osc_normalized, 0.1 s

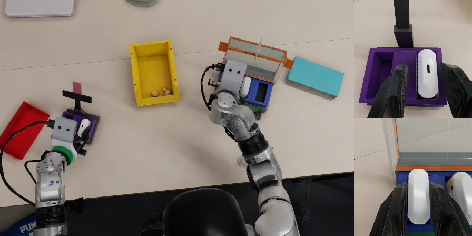R 404 -171 82, 70 -36 -62, -46 -89 0, 22. L 349 248 55, 72 -33 -61, -43 -90 -2, 33. Camera 92 33 930, 26 -5 -96, -18 -98 0

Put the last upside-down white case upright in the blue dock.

[-0.002, 0.002, -0.003, 0.000, 0.000, 0.000, 1.00, -0.001, 0.001, -0.003, 0.000, 0.000, 0.000, 0.17]
